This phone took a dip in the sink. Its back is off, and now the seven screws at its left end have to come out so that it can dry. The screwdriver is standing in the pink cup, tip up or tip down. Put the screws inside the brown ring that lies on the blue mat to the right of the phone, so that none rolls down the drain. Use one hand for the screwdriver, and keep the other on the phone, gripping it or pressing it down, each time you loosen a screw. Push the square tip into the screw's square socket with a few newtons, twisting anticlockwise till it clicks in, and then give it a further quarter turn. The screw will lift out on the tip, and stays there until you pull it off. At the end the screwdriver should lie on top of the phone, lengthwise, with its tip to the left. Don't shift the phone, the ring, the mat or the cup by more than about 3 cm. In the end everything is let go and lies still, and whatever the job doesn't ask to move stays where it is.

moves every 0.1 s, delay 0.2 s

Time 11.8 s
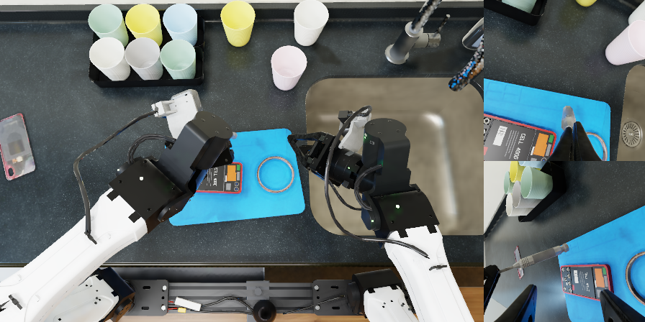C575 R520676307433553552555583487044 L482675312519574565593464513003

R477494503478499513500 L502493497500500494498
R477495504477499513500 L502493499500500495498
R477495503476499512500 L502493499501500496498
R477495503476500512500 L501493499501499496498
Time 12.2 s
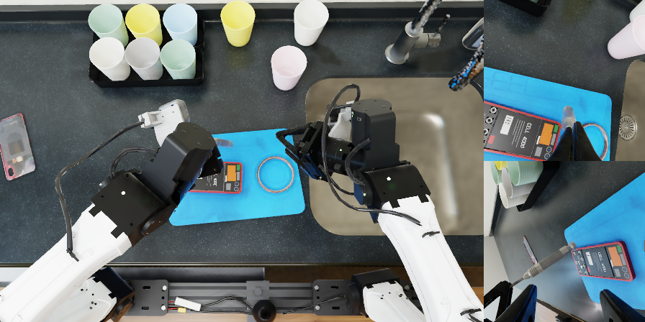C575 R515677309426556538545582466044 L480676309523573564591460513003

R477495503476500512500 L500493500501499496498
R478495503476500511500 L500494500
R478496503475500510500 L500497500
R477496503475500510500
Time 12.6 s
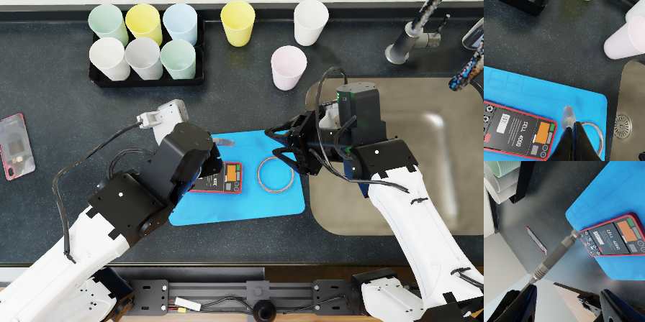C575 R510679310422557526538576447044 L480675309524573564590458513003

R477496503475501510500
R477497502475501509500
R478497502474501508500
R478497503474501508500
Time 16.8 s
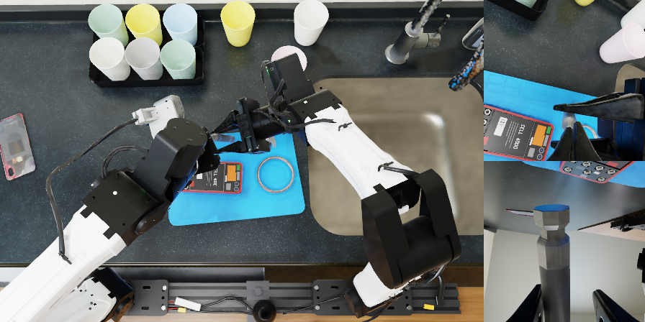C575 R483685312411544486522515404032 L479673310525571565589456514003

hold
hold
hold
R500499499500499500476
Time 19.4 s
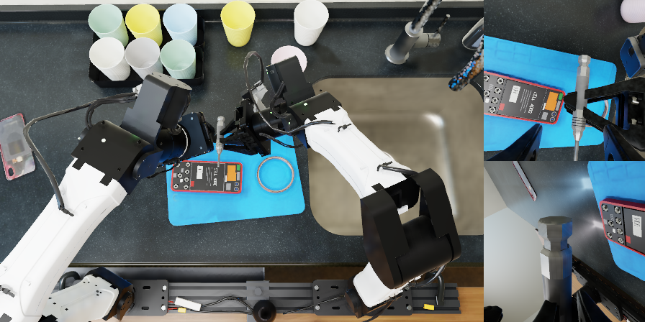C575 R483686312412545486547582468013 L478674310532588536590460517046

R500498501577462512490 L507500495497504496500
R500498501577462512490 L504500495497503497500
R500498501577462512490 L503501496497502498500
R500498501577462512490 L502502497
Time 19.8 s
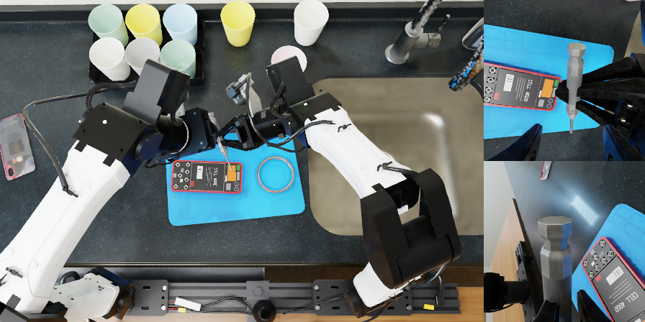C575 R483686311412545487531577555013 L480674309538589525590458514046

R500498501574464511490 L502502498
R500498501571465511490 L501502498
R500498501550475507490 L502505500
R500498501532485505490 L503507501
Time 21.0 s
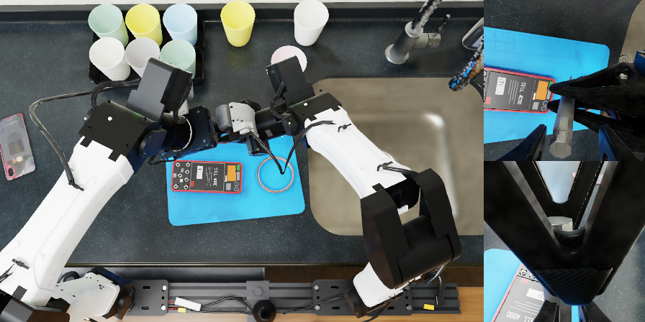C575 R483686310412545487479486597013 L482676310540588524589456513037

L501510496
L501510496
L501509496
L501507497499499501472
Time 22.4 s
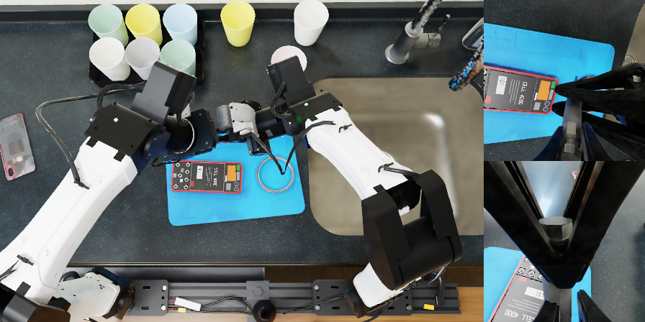C575 R484686311412546488479485597013 L482678310539589523589457515014

hold
R499499500499500501521
R499499500499500501521
R500499501499500501516
L497497504
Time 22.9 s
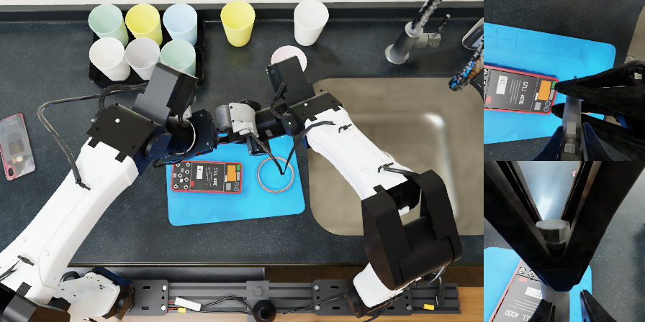C575 R483686311412546488479486597025 L482679309539590522590458514014

L496497505
L497497505
R512496502 L498497503
R523491504 L499497503
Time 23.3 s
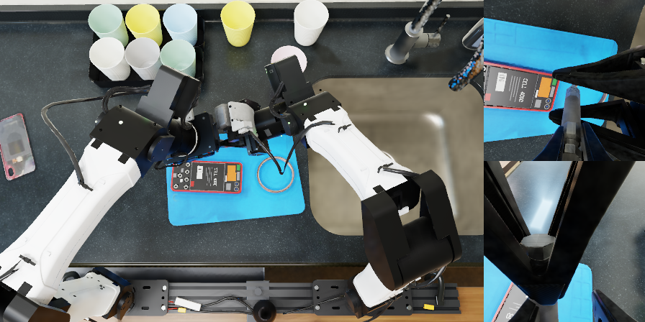C575 R483685310412545487479486597033 L483680308538590522590458514013

R533488505501504499500 L497498499500502501490
R538486507503509499500 L496499495500504503490
R529501498501514497500 L493501487500509507490
R520522487496518495500 L491501482500512511490
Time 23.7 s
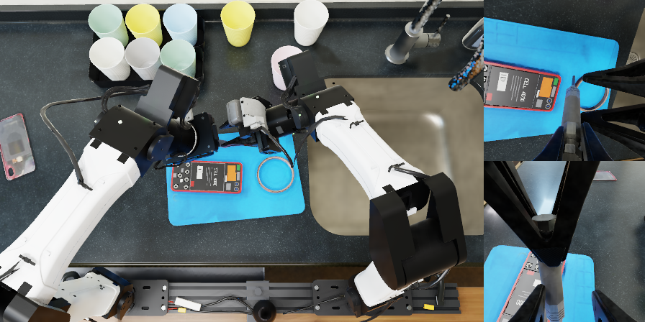C575 R490682311412546489482489598033 L482680308538590521590459514013

R512542481489522492500 L490502478501516514490
R509550480484525490500 L490501477503518514490
R507551479482527489500 L490499477504520514490
R507551481482528489500 L488499476503520515490
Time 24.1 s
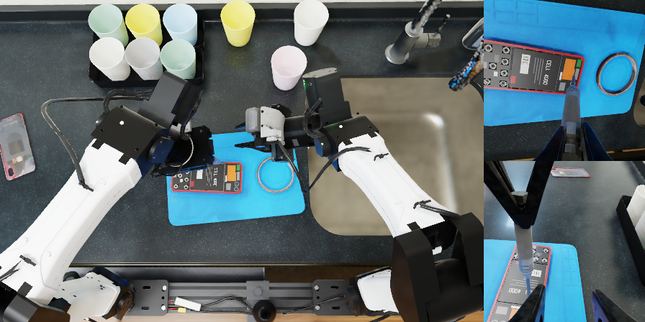C575 R495684309411545506498482598033 L478683301530595511595470507013

R508551483483530489500 L487500475503520515490
R510551485484530489500 L487501476503521515490
R511540491487524491500 L490500484504515511490
R512537494489523491500 L489501485503514510490
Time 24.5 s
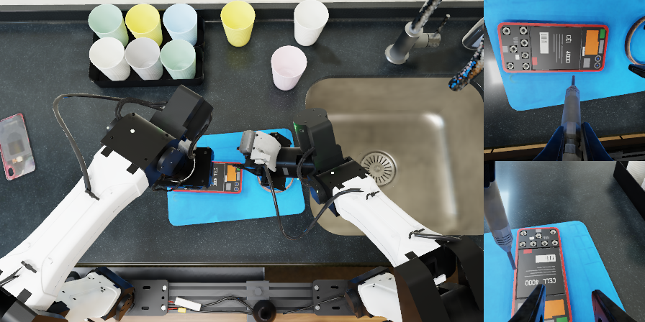C575 R494695302417551520519492598033 L475684293517598504598483489013

R511534495492521492500 L488502484502513510490
R511535492492520492500 L489503482501513510490
R512529495493517493500 L491501487502510508490
R512522498495513494500 L492504494501507506490
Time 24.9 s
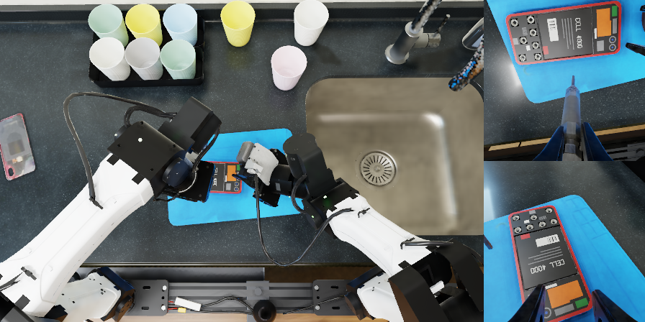C575 R494703299424557530536498593033 L473685288509600503597492476013

R511516500497509495500 L492507499501505505490
R509514499497506495500 L492508499500504505490
R508513498498504495500 L491510499499503505490
R508513497498503496500 L491511501498502505490
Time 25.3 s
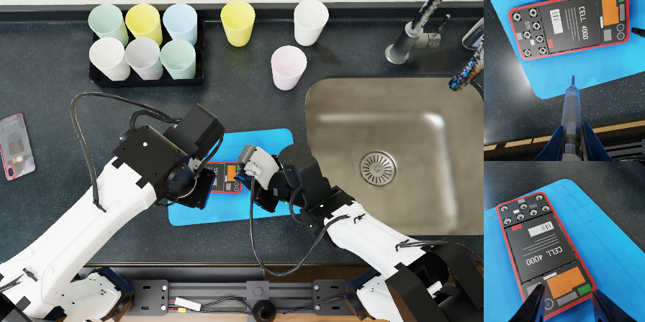C575 R495706299428560535544501590033 L472686286504600502595496470013

R507512497498503496500 L491512501498502505490
R505508497499502497500 L491512503498501505490
R502504499 L492510502499501504490
R501503499 L494508502500501503490
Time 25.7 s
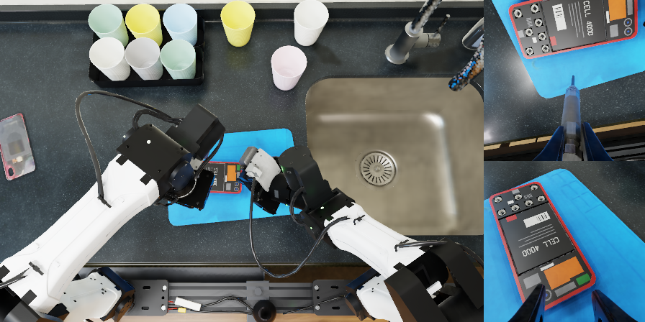C575 R497709298431562537547500588033 L471688286502600499595498468013

L495505501
L495504501
L495504501
L495504501
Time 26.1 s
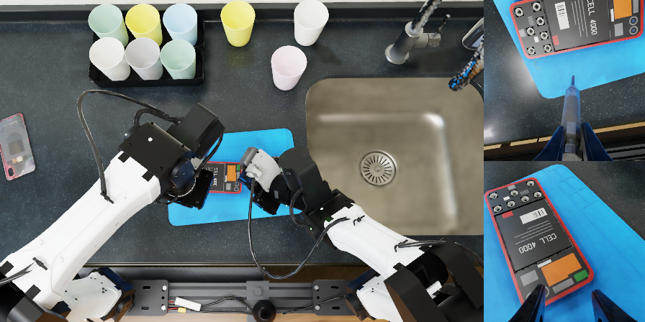C575 R497709298432563537548500588033 L470689286501600498595498468013

L496503501
L498501501
hold
hold
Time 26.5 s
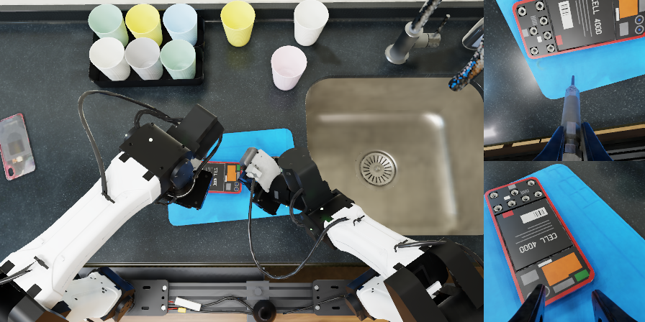C575 R497709298432563537548500588033 L469690286500600498595500467013

hold
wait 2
L500500500500524500490
L500500500500548500490
L500500500500567500490
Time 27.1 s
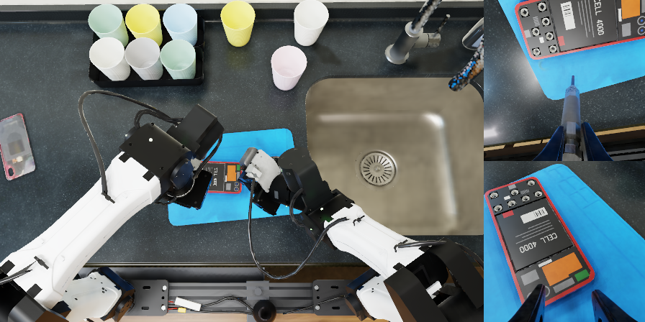C575 R497709298432563537548500588033 L469690287499600499594501465013

L500500500500576500490
L500500500500581500490
L501500500500583500490
L501500500499584500490
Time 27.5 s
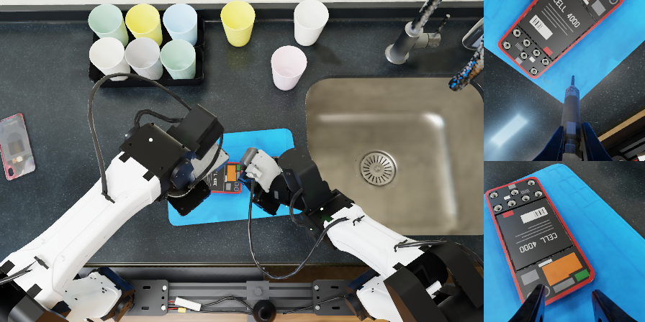C575 R497709298432563537548500588033 L469690287499600499558500418013

L501500500499584500490
L501500500499561500490
L501500499499537499490
L502500499499519499490
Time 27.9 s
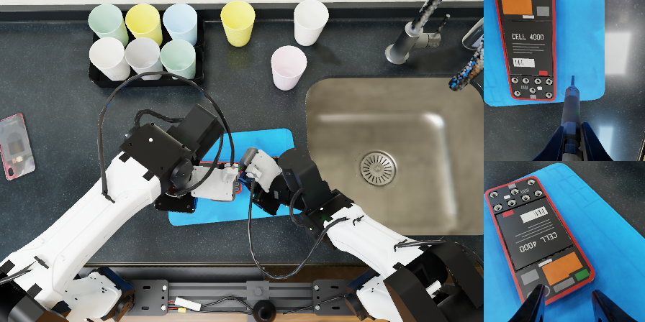C575 R497709298432563537548500588033 L469690287499600500482500402013

L502500499499509499490
L502500499499505499490
hold
hold
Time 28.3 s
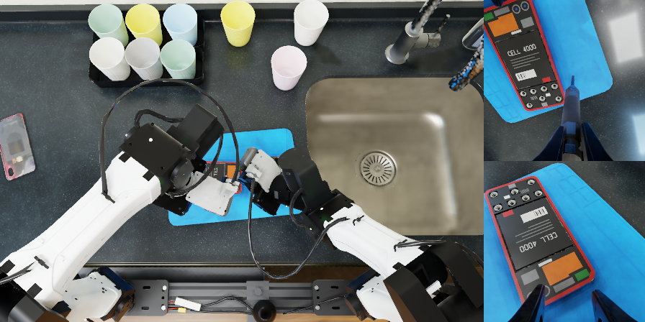C575 R497709298432563537548500588033 L469690287499600500460499408013

hold
hold
hold
hold
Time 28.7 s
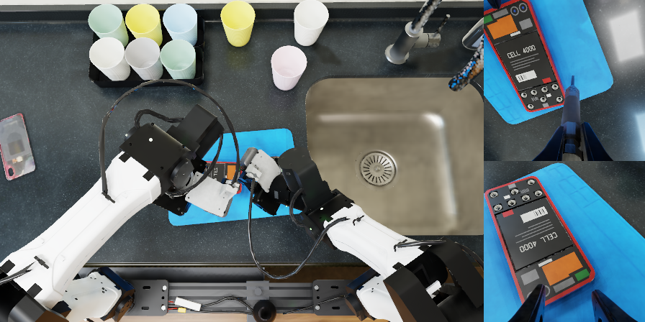C575 R497709298432563537548500588033 L469690287499600500458499409013

hold
hold
hold
hold
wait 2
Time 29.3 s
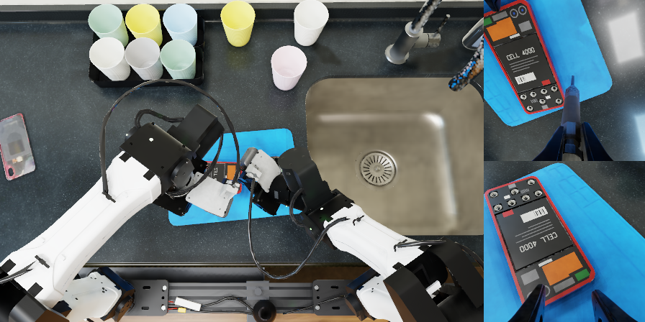C575 R497709298432563537548500588033 L469690287499600499458499409013

R489506503500500500492 L498498509502499499490
R479511506500500500492 L497497516503499498490
R482510507 L498496515503500498490
R484506513501503500500 L498495517504502498490
R484501517503504502500 L498494518504502498490
R486502516503503501500 L499494517504502498490
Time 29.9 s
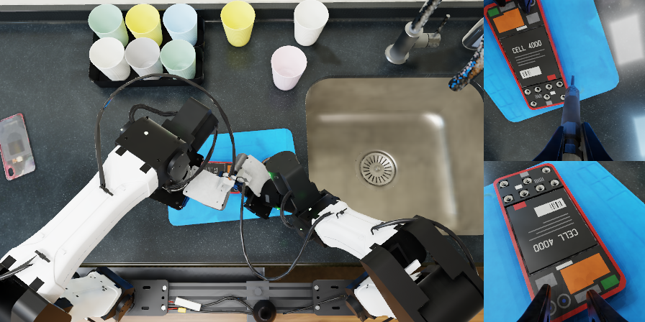C575 R492715296431565532544503590026 L468690290500600500461500408013

R492504513503504500500 L498499513502502499490
R496504512503504500500 L498503509501502500490
R499507510502504499500 L498505507500502501490
R501510508500503499500 L498505505
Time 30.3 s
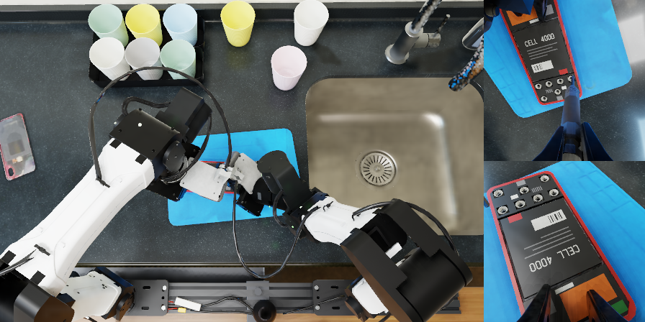C575 R488717298430563533544502590026 L467690294501600502461502408013

R503512506500503498500 L496506505499502501490
R504514504499503497500 L496506504
R506514503498504496500 L496507502498502501490
R507514502498504495500 L497506501
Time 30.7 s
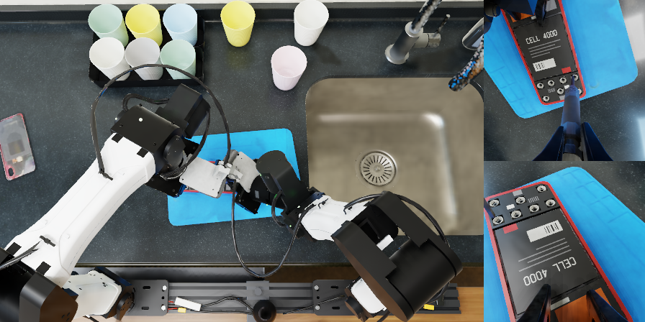C575 R486717300428559535544500590026 L466692296501600501461501408013

R507514502497504495500 L497505500
R508514502498503495500 L498504500
R507514502498503495500 L498504498
R507514502498503495500 L499504498
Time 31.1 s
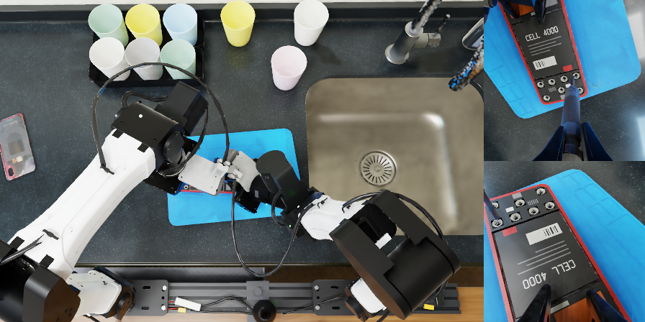C575 R486717300427559535544501590026 L465693297500600500460500408013

R508514502498503495500 L499503498
R508514502498503495500 L498503498
R507514502498503495500 L499503498
R508514502498503495500 L499502498
R508514502498503495500
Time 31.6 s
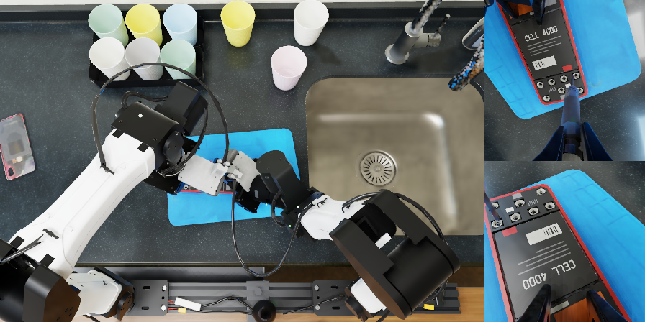C575 R486717300427559535544501590026 L465693297500600500459500409013

R508514502498503495500
R508514502497503495500
R508514502497503495500
R508514502498503495500
R508512502498503495500 L499502500499500501490
R508510502498503495500 L499504500
R508510502498503495500 L499506500498499502490
R507509503498503495500 L499506500497499502490
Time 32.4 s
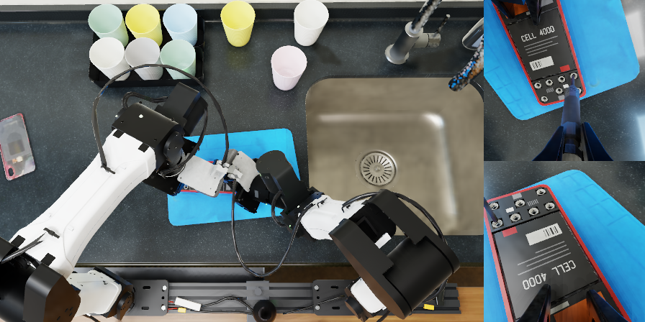C575 R486717300427559535544501590026 L465694296500600499459499409014

R507509503498503495500 L499507500497499502490
R507509503498503495500 L499508500497500502490
R508509502499504495500 L499507499497500502490
R508509502499504496500 L498509498496492503490
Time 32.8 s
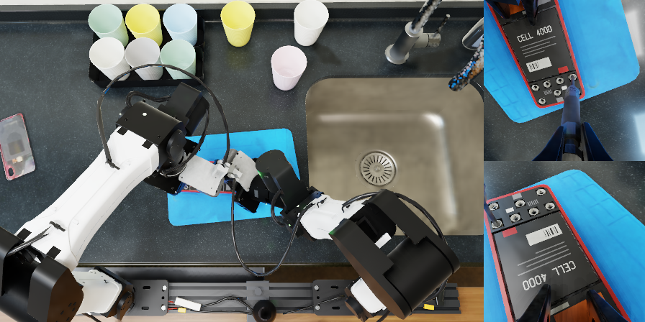C575 R486717300427559535544501590026 L465696296499600497459497409014

R508509502499504495500 L498510498496484504490
R508509502499503495500 L498510498496462505490
R507508502499503496500 L498510497497444505490
R507508502500503496500 L498510497497430506490
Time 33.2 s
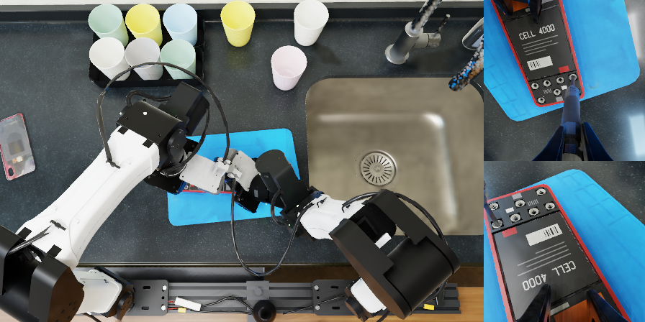C575 R486717300427559535544501590026 L465696297499600497463497407014

R507508502499503496500 L498510497498423506490
R507508502499503496500 L498510498498420506490
R507508502500503496500 L498510498498418506490
R507508502500503497500 L498510498498417506490
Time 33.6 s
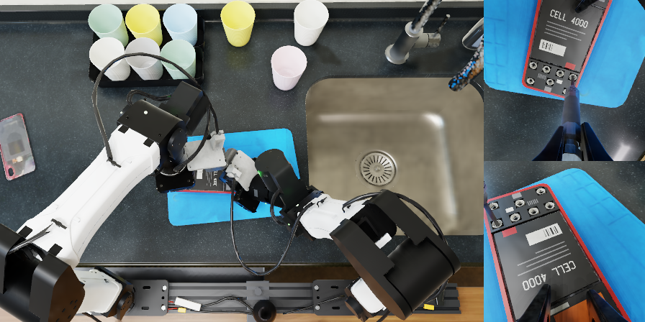C575 R486717300428560535544501590026 L465696297498600497528498404014

R507508502500503497500 L498509497499417506490
R507508502500503497500 L498509497498431506490
R507508502500503496500 L497510496497446505490
R507508502500503496500 L497510496498443506490
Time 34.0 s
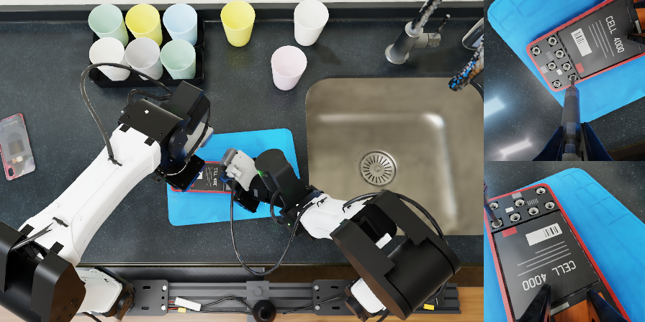C575 R486717300428560535544502590026 L465696296497600496583500444014

R507508502500503497500 L497510496498434506490
R507508502500503497500 L497510496498425506490
R507508502500503497500 L497510496498421507490
R507508502500503496500 L497510496498419507490
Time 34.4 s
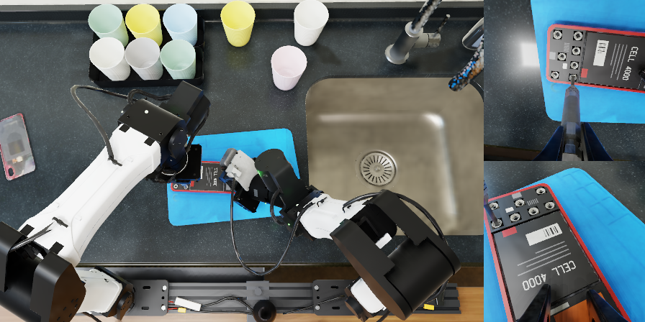C575 R486717300428560535544502590026 L465696296497600496600503506014

R507508502500503496500 L497510496498417507490
R507508502500503497500 L497510496498417507490
R507508502500503497500 L497510495498417507490
R507508502500503497500 L497510495498439506490
